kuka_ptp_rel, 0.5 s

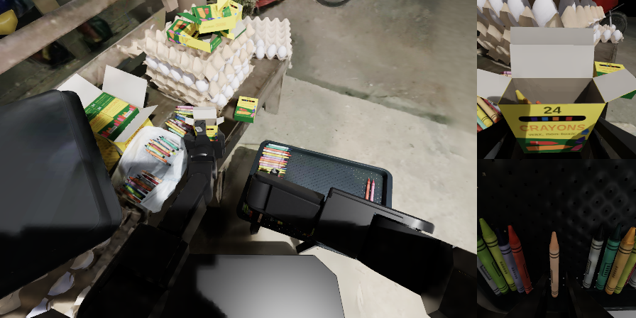R joints -27 8 70 -73 -74 -80 48, 414 -58 -67, -11 -6 -99, -38 -92 10, 18. L joints 10 0 -21 68 9 21 0, 634 124 56, 97 4 -24, 4 -100 0, 70. Torso joints 194. Base. Camera 219 24 596, 50 0 -86, 1 -100 1

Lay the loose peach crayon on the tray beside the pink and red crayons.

R: PTP_REL {A1 -0.66, A2 0.07, A3 0.31, A4 -1.20, A5 0.42, A6 0.00, A7 -0.03}
R: GRIP(19.3)
L: GRIP(64.4)
